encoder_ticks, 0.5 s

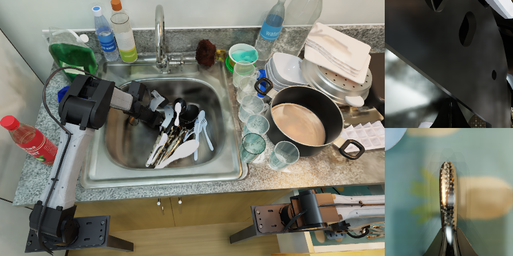R joints -91 178 60 52 0 -1, -5 -627 -326, 0 -40 -92, -100 0 0, 9. L joints -18 156 93 -9 39 18, 434 55 -145, 4 -67 -74, -69 -55 47, 0. Camera -87 5 733, 48 -7 -87, -7 -100 4
1009,4077,2727,2642,2043,2032,9,1838,3825,3111,1949,2491,2254,0

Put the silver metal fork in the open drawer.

1008,4087,2719,2643,2044,2037,0,1838,3826,3110,1948,2488,2254,0
